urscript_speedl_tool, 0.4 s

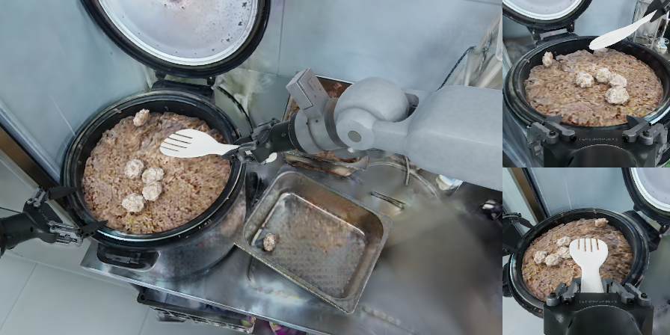R -41 588 392, -69 67 26, 49 18 85, 33. L -317 670 317, 57 56 60, 72 0 -69, 102. Camera 951, 0 86 51, 100 0 0

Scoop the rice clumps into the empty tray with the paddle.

speedl(in_tool([0.077, -0.019, 0.098, -0.03, 0.02, 0.20]), a=5) # right
rq_move(255) # right
speedl(in_tool([0.000, 0.000, 0.000, 0.00, 0.00, 0.00]), a=5) # left
rq_move(0) # left
